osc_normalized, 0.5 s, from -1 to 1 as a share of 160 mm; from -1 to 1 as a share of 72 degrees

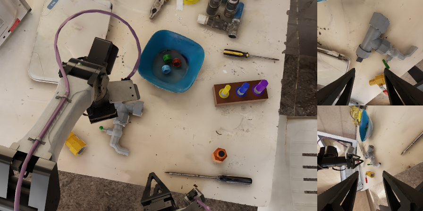R 163 22 132, 82 36 -45, -35 -31 -89, 52. L 340 195 87, 2 3 -100, -90 -43 -3, 60. Camera 142 12 990, 23 4 -97, 17 -99 0

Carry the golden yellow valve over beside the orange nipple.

[0.000, 0.000, 0.000, 0.000, 0.000, 0.000, -0.17, -0.126, 0.026, 0.069, 0.018, -0.037, 0.279, -0.35]
